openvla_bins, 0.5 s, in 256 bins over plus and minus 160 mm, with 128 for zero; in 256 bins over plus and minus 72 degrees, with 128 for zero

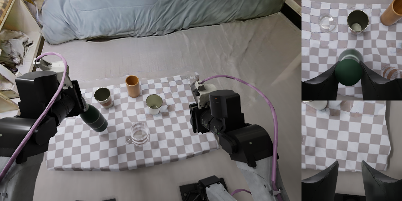R 172 72 578, -18 -21 96, 96 -23 13, 37. L -249 4 525, -12 -37 92, 98 -17 6, 32. Camera 755, 0 -49 -87

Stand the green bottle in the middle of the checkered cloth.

128 128 128 128 128 128 112 195 105 166 132 146 166 0
